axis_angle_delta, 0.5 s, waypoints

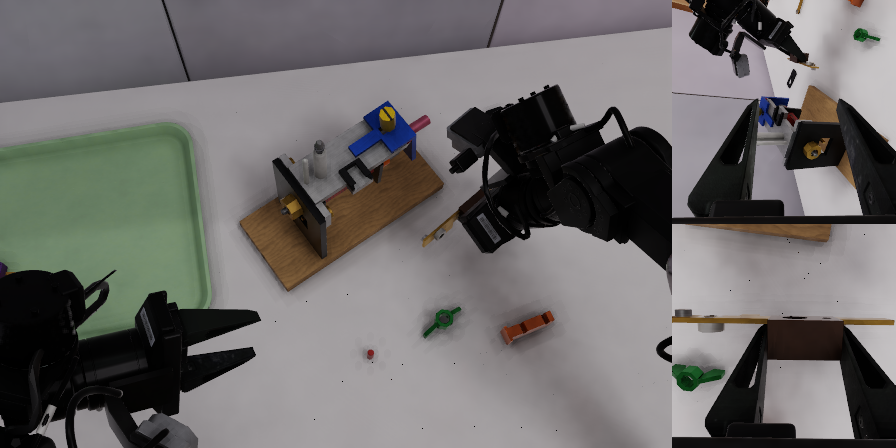R 382 -163 74, 33 29 -90, 57 -82 -6, 40. L 241 108 235, 18 -94 -30, -40 21 -89, 47. Camera 71 47 912, 36 -5 -93, -14 -99 0

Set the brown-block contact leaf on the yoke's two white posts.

right position: -3.6 5.5 2.1; rotation: 0.12 -0.16 0.98 34.7; gripper: 0.0
left position: -1.8 -5.5 -0.8; rotation: 0.59 -0.56 -0.58 33.5; gripper: 4.8
